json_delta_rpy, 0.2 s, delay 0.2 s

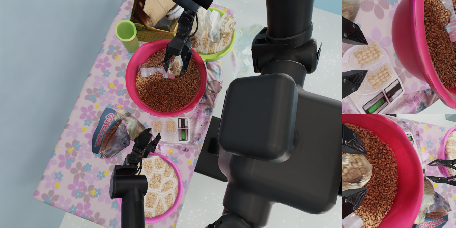R 309 -213 275, 2 50 -87, 100 -3 0, 59. L 314 80 123, -10 -61 -78, -99 17 -1, 45. Camera 216 84 1027, 5 -14 -99, -94 -34 0

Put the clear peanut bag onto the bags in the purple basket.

{"right": {"position": {"x": -0.5, "y": -0.7, "z": -0.5}, "rotation": {"roll": 0.1, "pitch": 0.1, "yaw": 0.0}, "grip": 0.43}, "left": {"grip": 0.42}}
